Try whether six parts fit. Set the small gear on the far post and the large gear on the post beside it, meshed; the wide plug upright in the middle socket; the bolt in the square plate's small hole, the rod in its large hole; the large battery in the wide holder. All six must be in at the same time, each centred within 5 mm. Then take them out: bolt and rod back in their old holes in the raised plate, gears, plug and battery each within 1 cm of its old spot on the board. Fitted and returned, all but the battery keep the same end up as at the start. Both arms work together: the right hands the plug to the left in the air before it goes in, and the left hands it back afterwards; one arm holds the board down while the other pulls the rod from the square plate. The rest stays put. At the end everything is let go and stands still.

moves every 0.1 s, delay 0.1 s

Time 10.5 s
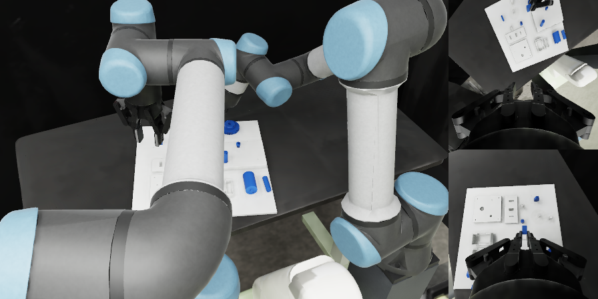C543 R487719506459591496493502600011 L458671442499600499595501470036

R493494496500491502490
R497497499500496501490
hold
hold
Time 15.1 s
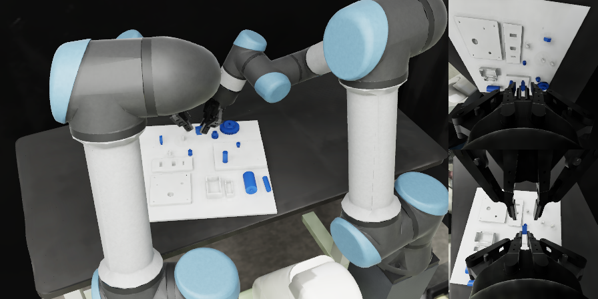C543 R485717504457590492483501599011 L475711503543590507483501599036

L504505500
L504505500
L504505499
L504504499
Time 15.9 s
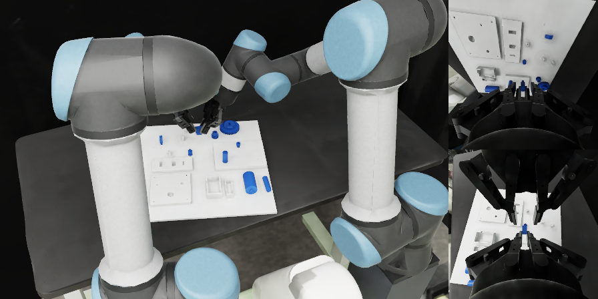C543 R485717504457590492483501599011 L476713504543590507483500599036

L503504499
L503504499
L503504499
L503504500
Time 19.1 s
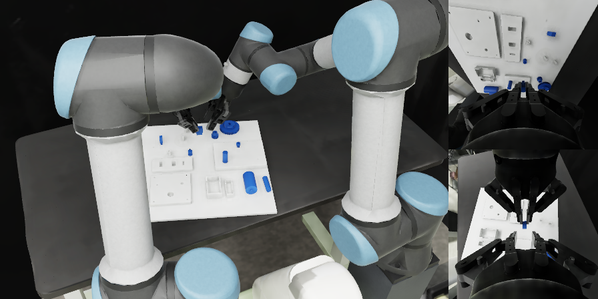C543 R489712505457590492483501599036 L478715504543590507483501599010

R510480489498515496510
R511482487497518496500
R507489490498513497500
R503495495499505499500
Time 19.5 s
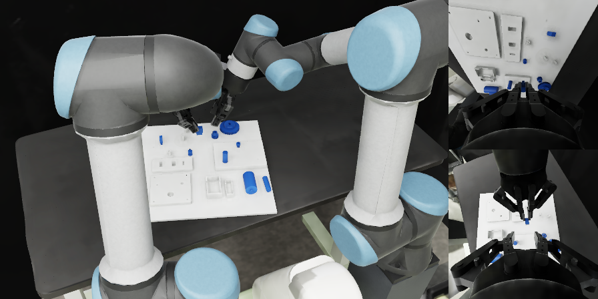C543 R493705502460592496501504600046 L478715504543590507483501599010

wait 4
R500500499500501500500
R501502497499503499500
R503505495497506498500
R504508492496510496500
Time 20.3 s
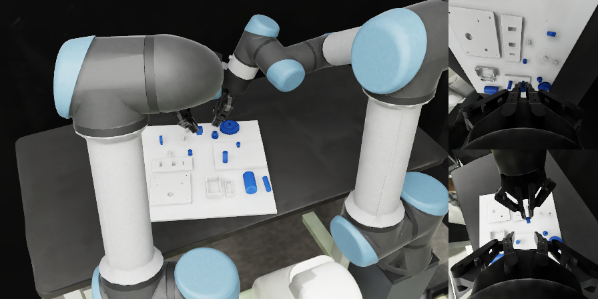C543 R494705500461592497505506600046 L478715504543590507483501599010

R506511489494514495500
R508513485494517494500
R510515483493519494500
R511516481493521493500
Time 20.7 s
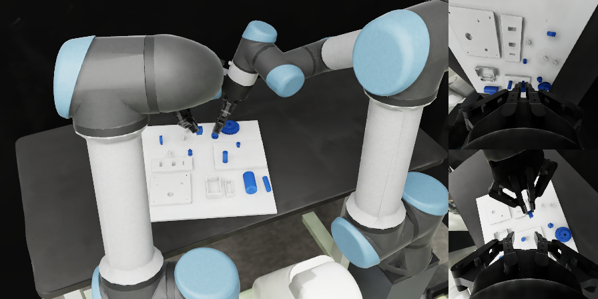C543 R496709496466594497523512597046 L478715504543590507483501599010

R512517481492523492500
R514518480493525492500
R515519479493526491500
R516519478494527491500
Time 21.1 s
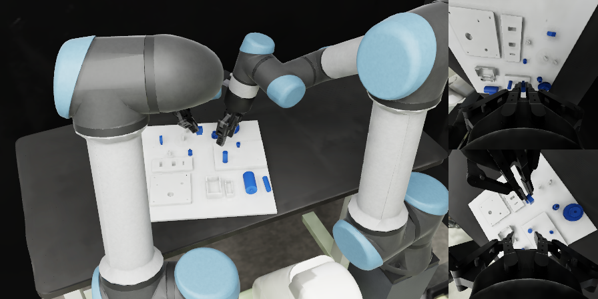C543 R501715489475597496551517584046 L478715504543590507483501599010

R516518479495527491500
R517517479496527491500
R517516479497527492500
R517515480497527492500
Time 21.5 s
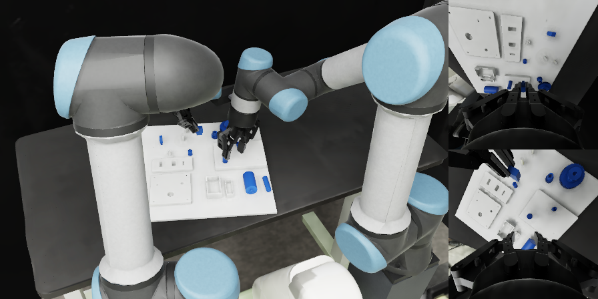C543 R506722482485599497578514561046 L478715504543590507483501599010

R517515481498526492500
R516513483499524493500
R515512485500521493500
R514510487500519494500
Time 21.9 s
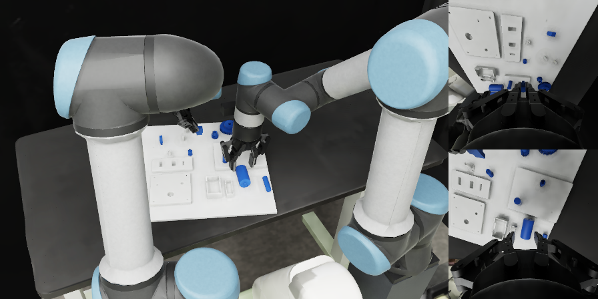C543 R512727475493600498594507533046 L478715504543590507483501599010

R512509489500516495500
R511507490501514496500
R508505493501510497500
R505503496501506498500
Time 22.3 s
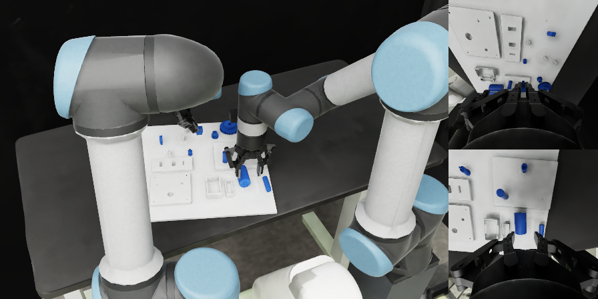C543 R517730471499600500599501513046 L478715504543590507483501599010

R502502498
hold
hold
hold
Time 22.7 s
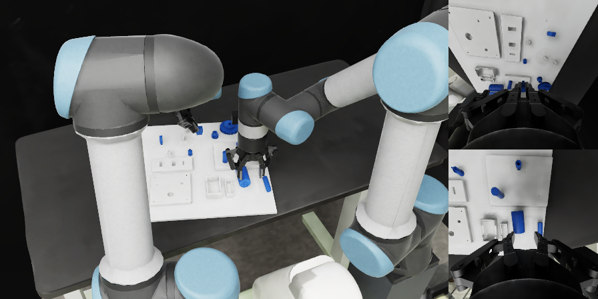C543 R517730471500600500599500510046 L478715504543590507483501599010

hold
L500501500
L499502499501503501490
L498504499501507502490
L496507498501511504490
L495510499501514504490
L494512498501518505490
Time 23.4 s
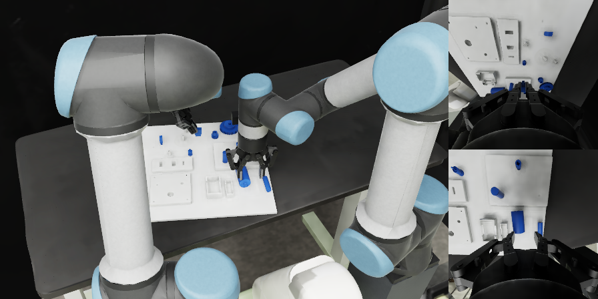C543 R517731470500600500600500510046 L477716504541591504492499600010

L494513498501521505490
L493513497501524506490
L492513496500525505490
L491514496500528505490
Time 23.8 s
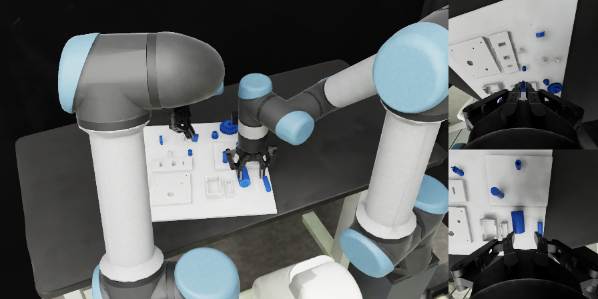C543 R517731470500600500600500510046 L475721503535594496519498598010

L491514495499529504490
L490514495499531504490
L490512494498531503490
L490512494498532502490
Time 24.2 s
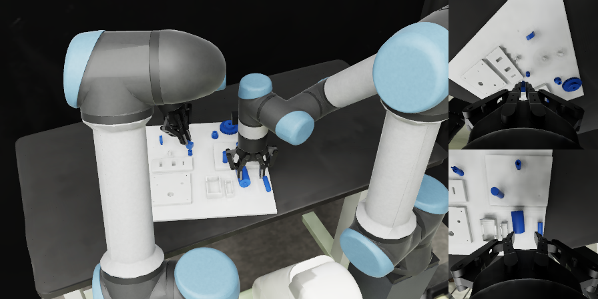C543 R517731470500600500600500510046 L471725501526595483553500585010

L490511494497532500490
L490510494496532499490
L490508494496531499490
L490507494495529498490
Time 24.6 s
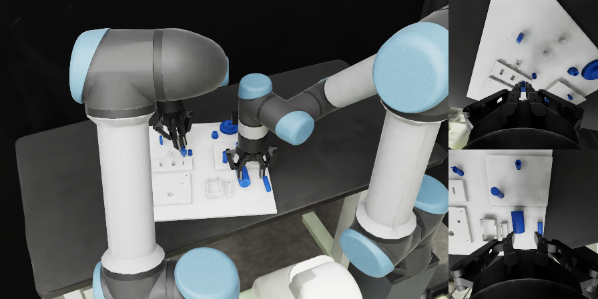C543 R517731470500600500600500510046 L468729499517594471582503557010

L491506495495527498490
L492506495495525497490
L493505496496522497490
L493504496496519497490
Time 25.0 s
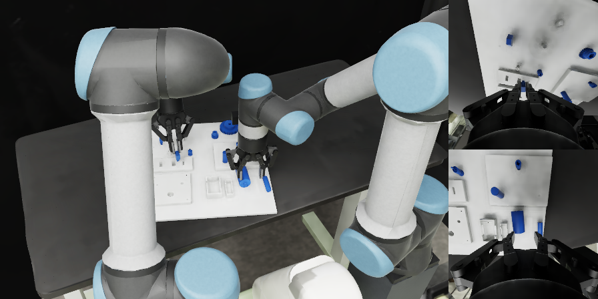C543 R517731470500600500600500510046 L464731497509592462596502527010

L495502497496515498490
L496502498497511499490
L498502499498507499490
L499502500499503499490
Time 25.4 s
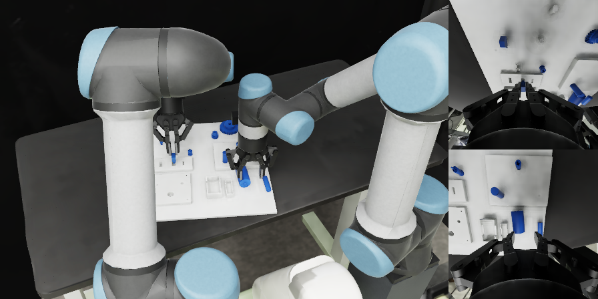C543 R517731470500600500600500510046 L463731496504590457600500510010

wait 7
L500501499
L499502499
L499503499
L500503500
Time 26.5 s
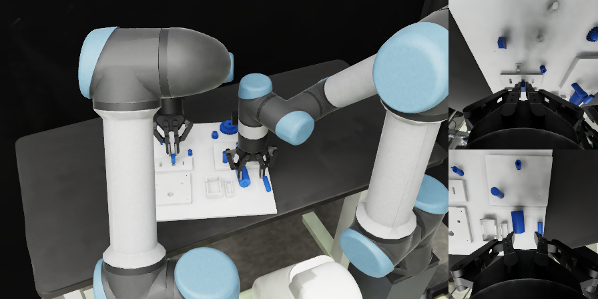C543 R517731470500600500600500510046 L462732496504590456600500508010

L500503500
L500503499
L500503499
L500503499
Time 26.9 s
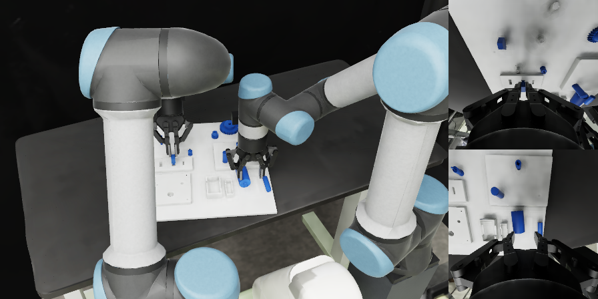C543 R517731470500600500600500510046 L462733496504590456600500508010

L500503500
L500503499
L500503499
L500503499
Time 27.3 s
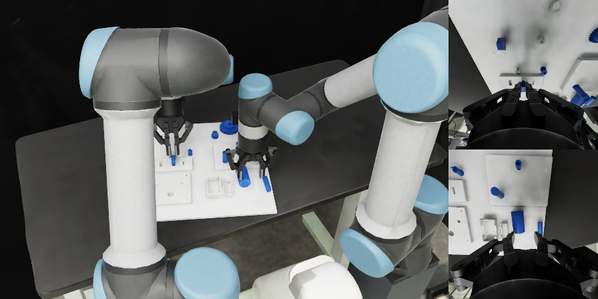C543 R517731470500600500600500510046 L462733496504590456600500508010

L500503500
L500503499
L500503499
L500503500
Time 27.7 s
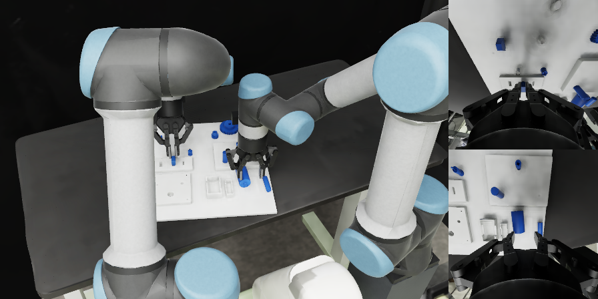C543 R517731470500600500600500510046 L462734496504590456600500508010

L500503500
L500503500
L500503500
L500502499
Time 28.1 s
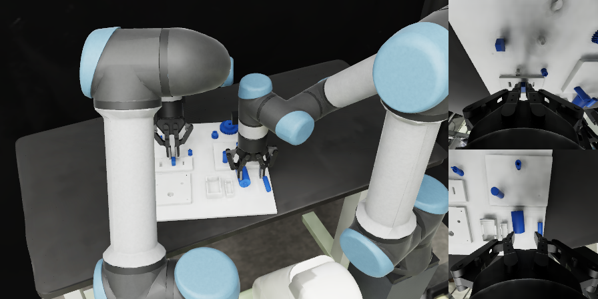C543 R517731470500600500600500510046 L462735496504590456600500508010

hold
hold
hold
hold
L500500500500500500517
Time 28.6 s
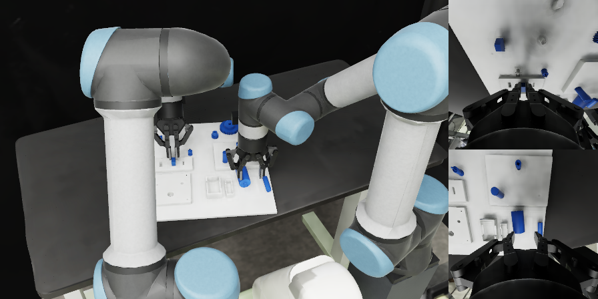C543 R517731470500600500600500510046 L462736496504590456600500508010

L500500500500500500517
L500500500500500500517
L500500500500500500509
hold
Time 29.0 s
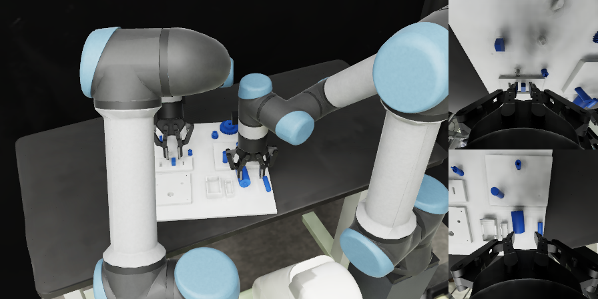C543 R517731470500600500600500510046 L462736496504590456600500508027

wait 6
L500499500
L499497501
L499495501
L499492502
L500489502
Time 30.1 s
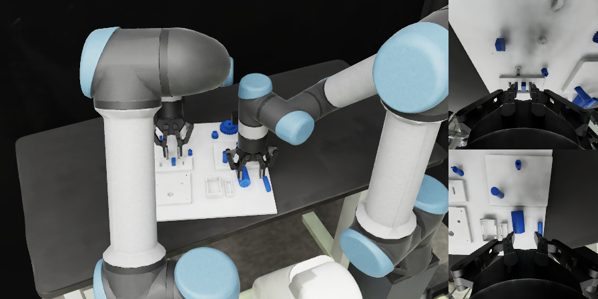C543 R517731470500600500600500510046 L462735496504590456600500508027

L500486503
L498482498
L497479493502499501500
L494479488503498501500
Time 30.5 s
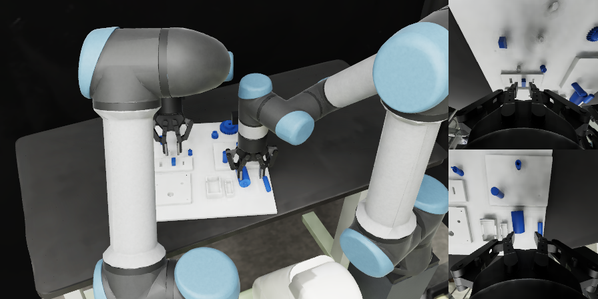C543 R517731470500600500600500510046 L462730495504590456600500508027

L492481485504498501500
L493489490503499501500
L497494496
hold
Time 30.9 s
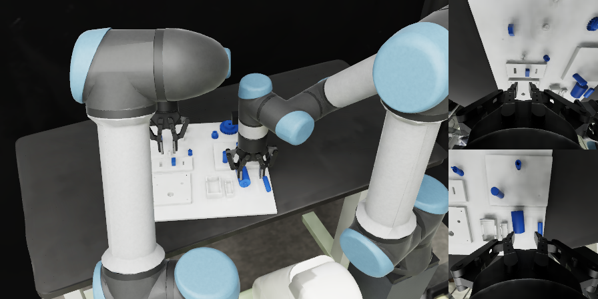C543 R517731470500600500600500510046 L460725491503591459600501510027

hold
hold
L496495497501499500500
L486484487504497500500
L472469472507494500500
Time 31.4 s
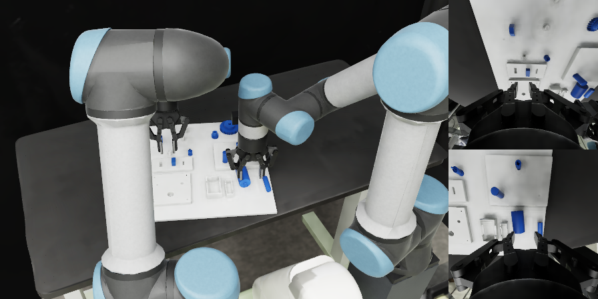C543 R517731470500600500600500510046 L459724490503591460599501510027

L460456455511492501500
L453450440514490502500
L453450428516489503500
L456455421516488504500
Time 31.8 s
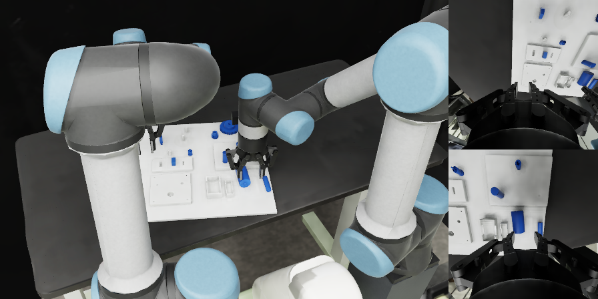C543 R517731470500600500600500510046 L445709474506596473598500521027

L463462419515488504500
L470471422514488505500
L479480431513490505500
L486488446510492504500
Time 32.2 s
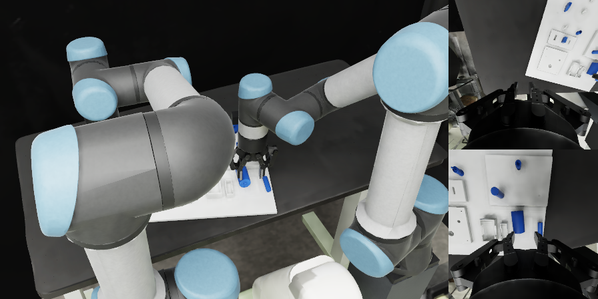C543 R517731470500600500600500510046 L432696445503600492594500535027

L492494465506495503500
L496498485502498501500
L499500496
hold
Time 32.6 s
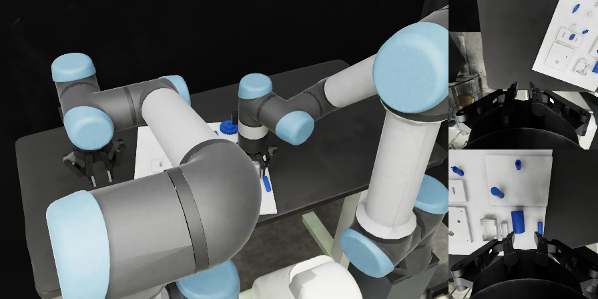C543 R517731470500600500600500510046 L429694434500600500591500540027

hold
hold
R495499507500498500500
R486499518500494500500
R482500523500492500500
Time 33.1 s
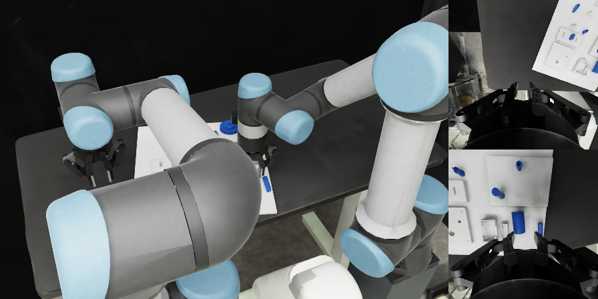C543 R516730472500600500599500511046 L429694434500600500592500540027

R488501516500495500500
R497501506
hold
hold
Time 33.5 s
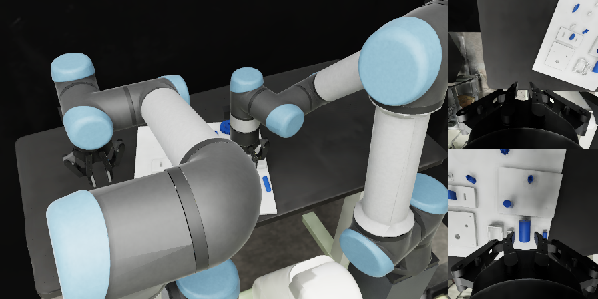C543 R513730477500600500599500517046 L429694434500600500592500540027

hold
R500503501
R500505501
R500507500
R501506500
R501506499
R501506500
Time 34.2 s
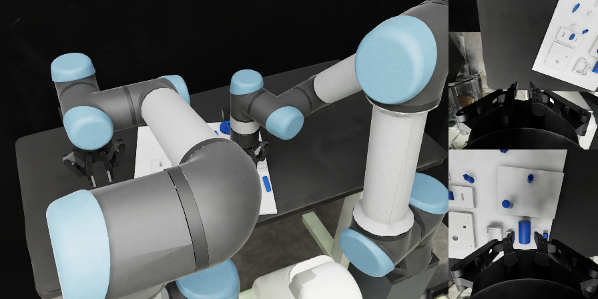C543 R513732477500600501599500517046 L429694434500600500592500540027

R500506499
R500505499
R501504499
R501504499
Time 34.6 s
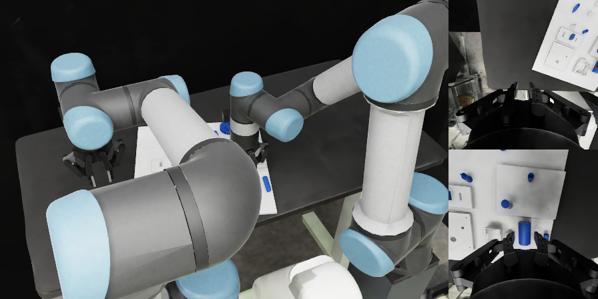C543 R513734477500600501599500517046 L429694434500600500592500540027

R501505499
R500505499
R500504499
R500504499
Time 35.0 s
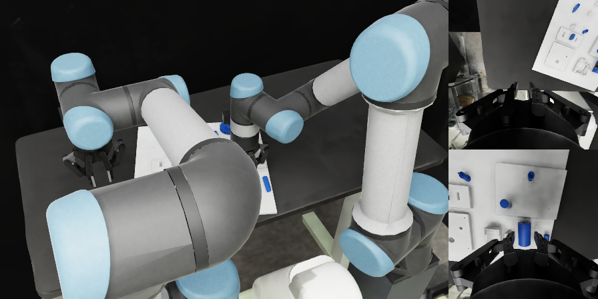C543 R513735477500600501599500517046 L429694434500600500592500540027

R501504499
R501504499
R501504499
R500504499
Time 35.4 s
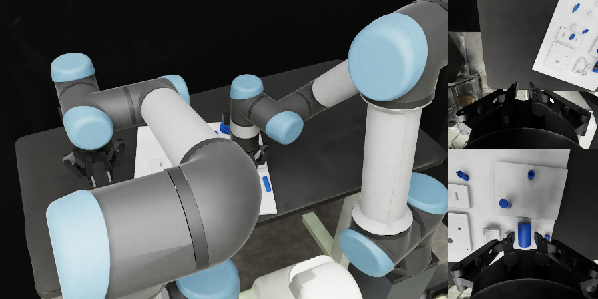C543 R513735477500600501599500517046 L429694434500600500592500540027

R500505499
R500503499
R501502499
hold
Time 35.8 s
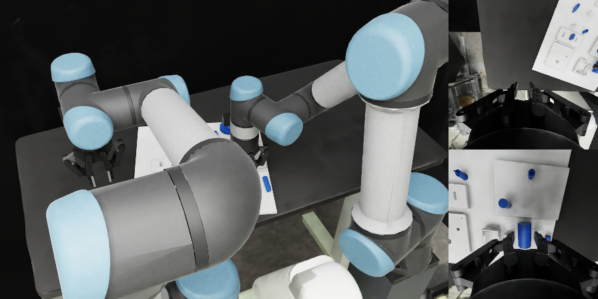C543 R513736477500600500599500517046 L429694434500600500592500540027

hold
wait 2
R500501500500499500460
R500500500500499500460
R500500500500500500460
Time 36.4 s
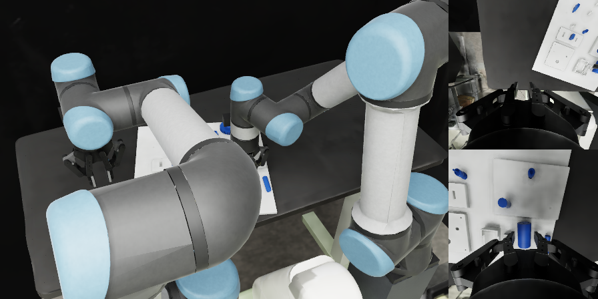C543 R513737477500600500598500517038 L429694434500600500592500540027

R500500500499500500469
R500500500500500500470
R500500500500500500470
R500500500500500500470
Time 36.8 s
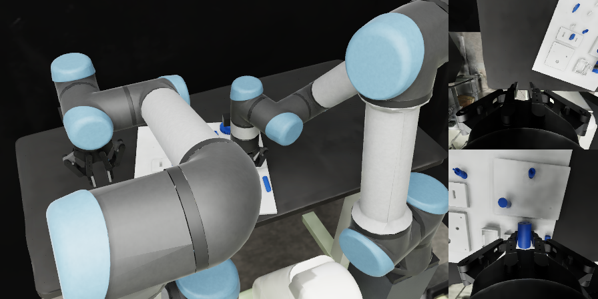C543 R513737477500600500598500518030 L429694434500600500592500540027

hold
hold
hold
hold
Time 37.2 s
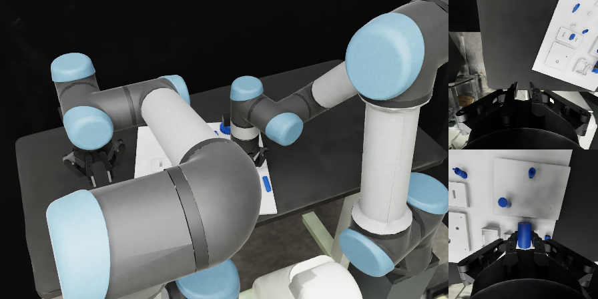C543 R513737477500600500598500518030 L429694434500600500592500540027

hold
R499499500
R499497501
R499495501
R499492501
R499491501
R496486499
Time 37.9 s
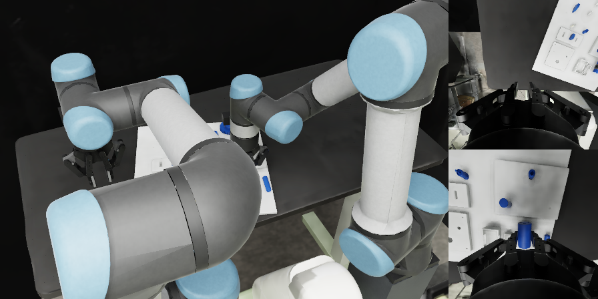C543 R513735477500600500598500518030 L429694434500600500592500540027

R494482497500501500490
R488480494500502500490
R484482493
R488489495
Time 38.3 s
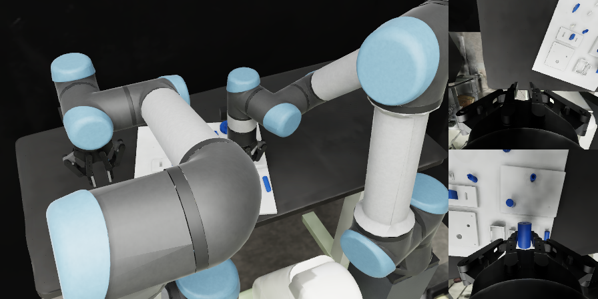C543 R510730475501600499599499516030 L429694434500600500592500540027

R494494498
R499498500
R499498500
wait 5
R490501497501502500490
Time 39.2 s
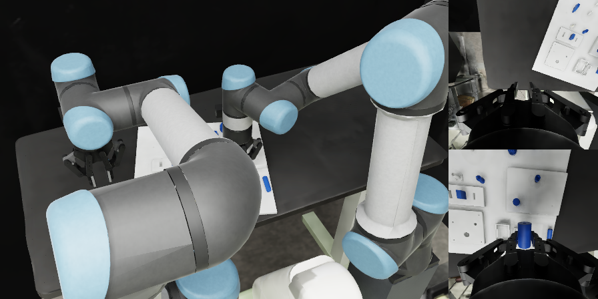C543 R508728475501600499599500516030 L429694434500600500592500540027

R469504489501505500490
R450507480501507500490
R453508479500507500490
R474505488500504500490
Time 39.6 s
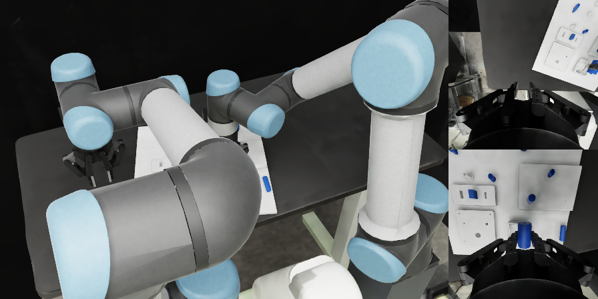C543 R496729470500600500599500510030 L429694434500600500592500540027

R493503496
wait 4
R500502500
R500503500
R500504500
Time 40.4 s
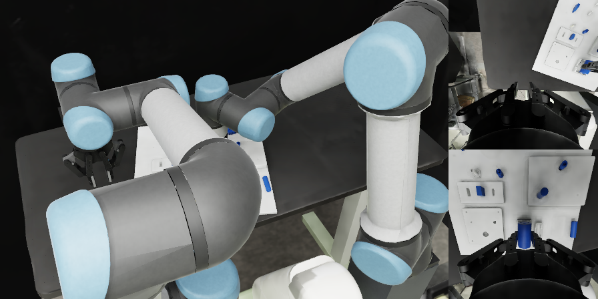C543 R492730468500600500600500508030 L429694434500600500592500540027

R501504500
R501504500
R501503499
R500503500
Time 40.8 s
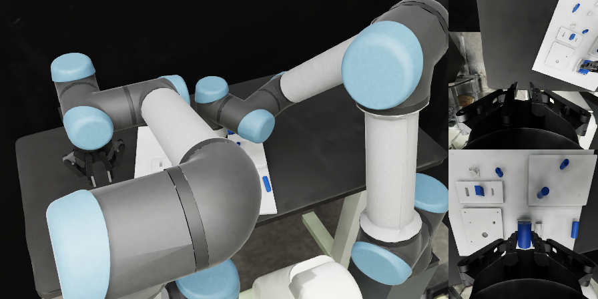C543 R492731468500600500600500508030 L429694434500600500592500540027

R501503500
R501503500
R501503500
R500503500
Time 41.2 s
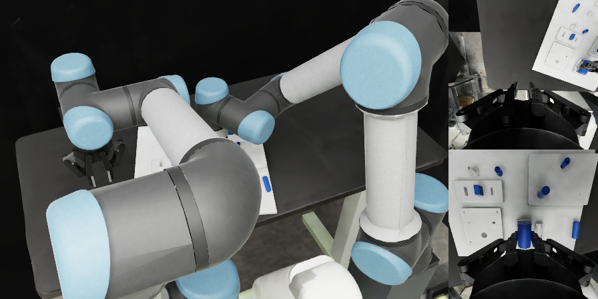C543 R492732468500600500600500508030 L429694434500600500592500540027

R500504500
R500504500
R501504500
R501503500
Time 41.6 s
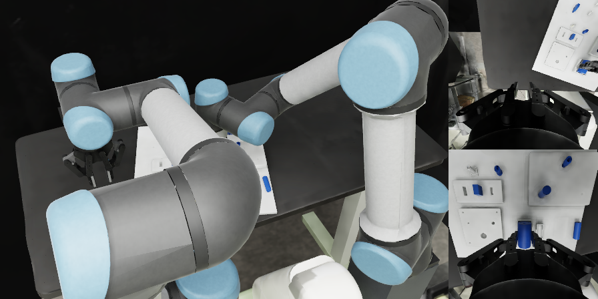C543 R492733468500600500600500508030 L429694434500600500592500540027

R501504500
R500504500
R501504500
R501503500
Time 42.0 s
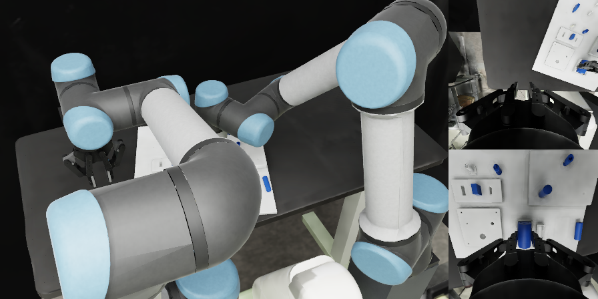C543 R492734468500600500600500508030 L429694434500600500592500540027

R501503500
R500504500
R501503500
R501503500
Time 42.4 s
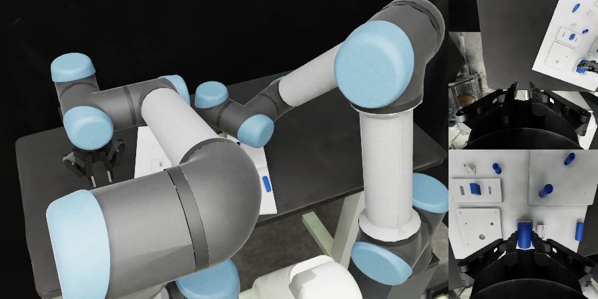C543 R492735468500600500600500508030 L429694434500600500592500540027

R501503500
R500503500
R501503500
R501503500
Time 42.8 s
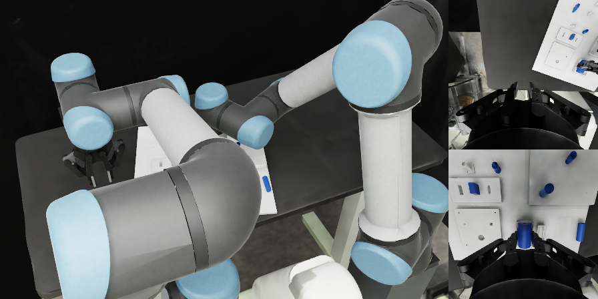C543 R492735468500600500600500508030 L429694434500600500592500540027

R501504500
R501503500
hold
hold
